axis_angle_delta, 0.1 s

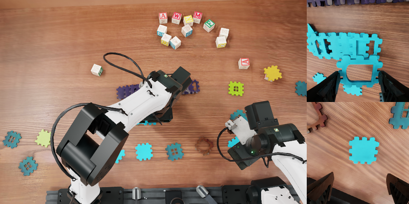R 138 -231 59, 3 0 -100, 55 -84 1, 79. L 251 64 58, -2 22 -98, 6 -97 -22, 52. Camera 34 33 887, 31 2 -95, -2 -100 -3

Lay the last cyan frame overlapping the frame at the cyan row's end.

right position: 0.2 0.2 -2.2; rotation: -0.01 0.74 -0.67 2.5; gripper: 8.0
left position: 1.2 -1.4 -1.8; rotation: 0.72 0.66 0.21 0.6; gripper: 4.8
